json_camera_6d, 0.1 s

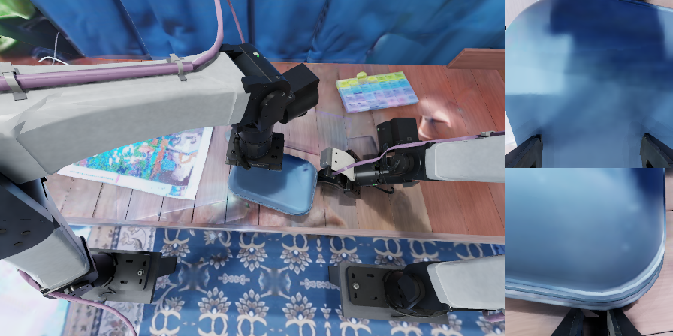R 178 26 537, -70 13 70, 18 -92 35, 14. L 8 -11 466, 2 36 93, 99 13 -8, 57. Camera 529, -2 -37 -93
{"right": {"position": [0.178, 0.026, 0.537], "rotation": [-0.689, -0.371, -0.622, 0.183, -0.920, 0.346], "gripper": 0.014}, "left": {"position": [0.008, -0.011, 0.466], "rotation": [0.147, -0.923, 0.355, 0.989, 0.128, -0.075], "gripper": 0.057}}

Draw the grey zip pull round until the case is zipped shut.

{"right": {"position": [0.176, 0.029, 0.538], "rotation": [-0.702, -0.326, -0.633, 0.087, -0.922, 0.377], "gripper": 0.013}, "left": {"position": [0.007, -0.001, 0.488], "rotation": [0.155, -0.916, 0.369, 0.988, 0.140, -0.067], "gripper": 0.058}}
